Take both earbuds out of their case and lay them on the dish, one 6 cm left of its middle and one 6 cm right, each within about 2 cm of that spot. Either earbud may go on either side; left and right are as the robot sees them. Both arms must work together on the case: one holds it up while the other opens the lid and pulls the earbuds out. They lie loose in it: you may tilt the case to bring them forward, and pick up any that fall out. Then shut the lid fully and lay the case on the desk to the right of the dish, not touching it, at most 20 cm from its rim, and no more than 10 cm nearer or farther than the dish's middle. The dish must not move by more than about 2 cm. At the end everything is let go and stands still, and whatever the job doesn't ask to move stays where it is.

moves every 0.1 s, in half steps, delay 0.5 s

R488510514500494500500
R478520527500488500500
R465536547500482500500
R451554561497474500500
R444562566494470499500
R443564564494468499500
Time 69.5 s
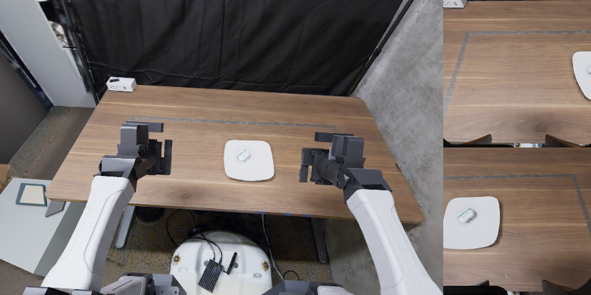C552 R578652345503571571600501494073 L453651350502571571600502496073

R442560565496466501500
R440556569498464501500
R452538552500472500500
R452536552501472502500
R447538556500470500500
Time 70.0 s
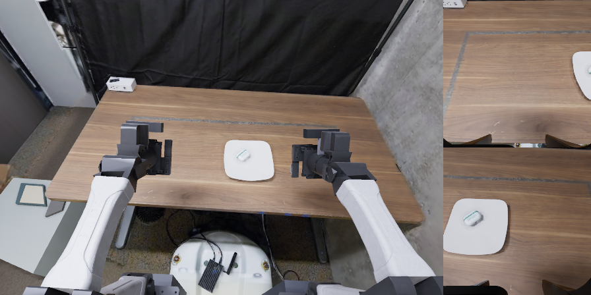C552 R572658355496571571600500505073 L453651350502571571600502496073

R440548569500466500500
R451546548497472500500
R450552543497472500500
R448550547497470500500
R440554564498466501500
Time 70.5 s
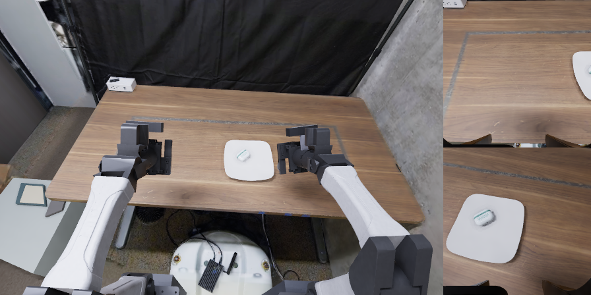C552 R564665365485571569598500520073 L453651350502571571600502496073

R451548545498472501500
R451554541496472501500
R447554543496470501500
R438562558496466501500
R448558535494472499500
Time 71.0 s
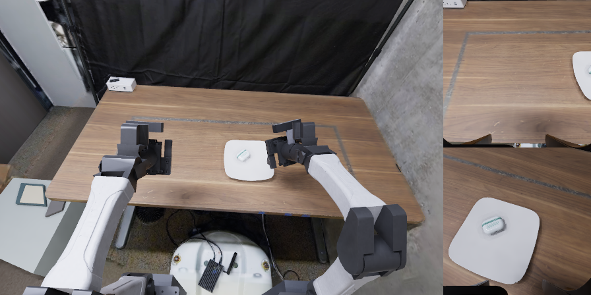C552 R556672376475571566594500535073 L453651350502571571600502496073

R452560527493472500500
R456556524493474500500
R454552533494474499500
R459558522492476499500
R462560509489478499500
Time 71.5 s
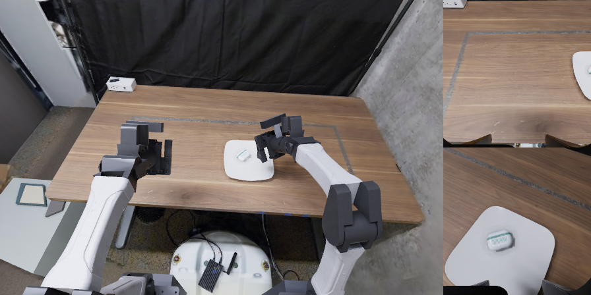C552 R548678387466570562587500548073 L453651350502571571600502496073

R472556496487482500500
R475554491484484499500
R477554490484486499500
R477556490484486499500
R477560487483488498500
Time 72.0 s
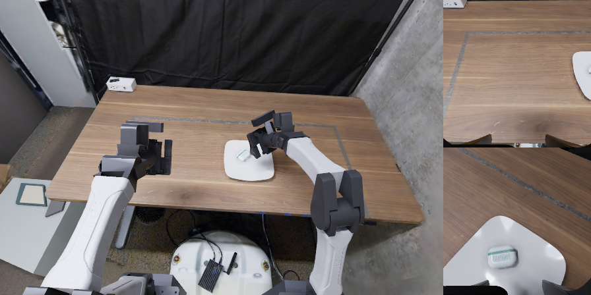C552 R542681395459568560582498558073 L453651350502571571600502496073

R476562486483488498500
R475562487483486498500
R478560484482488499500
R483556481482490499500
R486554475482492499500
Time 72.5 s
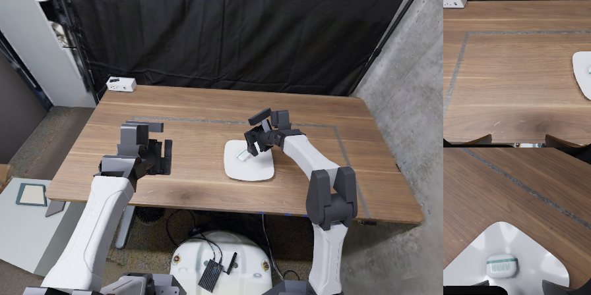C552 R540682399456568559579497562073 L453651350502571571600502496073

R488552474483492498500
R488550474483492498500
R490546477484494499500
R494532482489496499500
R497514492
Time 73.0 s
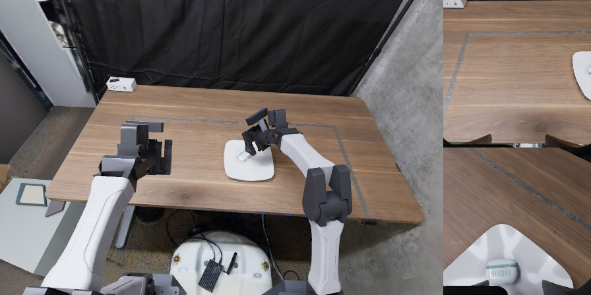C552 R539684400455568558577497564073 L453651350502571571600502496073

hold
R500494503
R501494504
R501494504
R501494504
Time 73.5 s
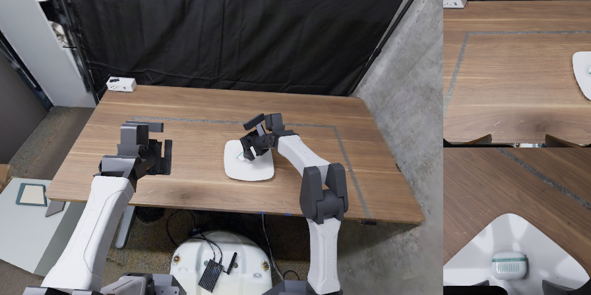C552 R537691397453573550575502566073 L453651350502571571600502496073

R500494503
R500494503
R500494503
R500494503
R500494503
R489504506
R478514507503496500500
R472522509
R471530512
R481536515
R489536516
R496532518
R497528520
R496524518
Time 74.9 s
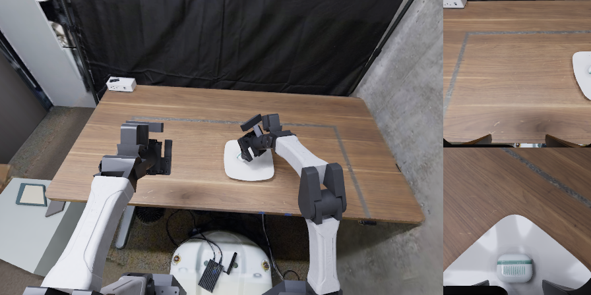C552 R533692396452572550573502568073 L453651350502571571600502496073

R496522518
R495522516
R495522516
R498520514
R500516513
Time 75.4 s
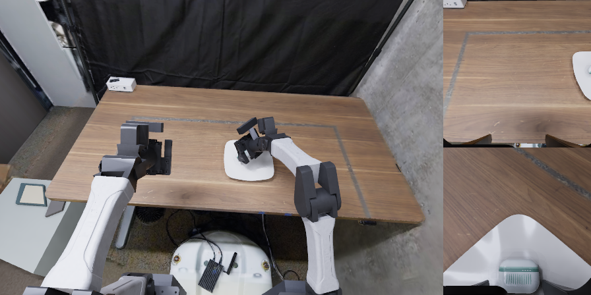C552 R531697397452573549572502569073 L453651350502571571600502496073

R501512512
R503512510
R503512510
R503512510
R503512508
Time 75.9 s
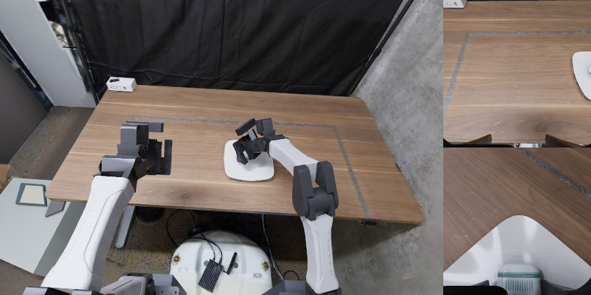C552 R530699398451572549572502570073 L453651350502571571600502496073

R504508505
R502504503
hold
hold
hold
hold
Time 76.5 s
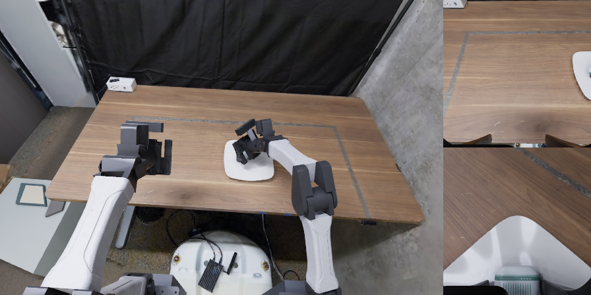C552 R531701399452572550573501568073 L453651350502571571600502496073

hold
R500500500498498501460
R500500500498498501460
R500500497497498500460
R501500494497498500460
R501500494497498500460
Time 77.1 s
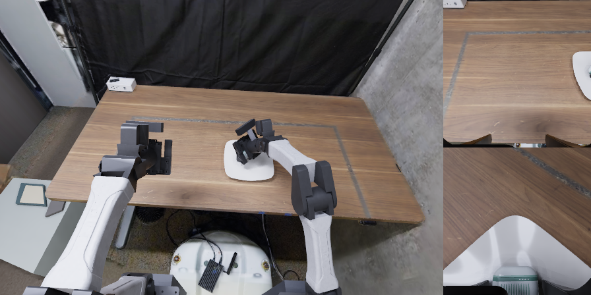C552 R531700400453572551574501568073 L453651350502571571600502496073

R501500494497498500460
R501500494
R501500494
R502502496
R500500497
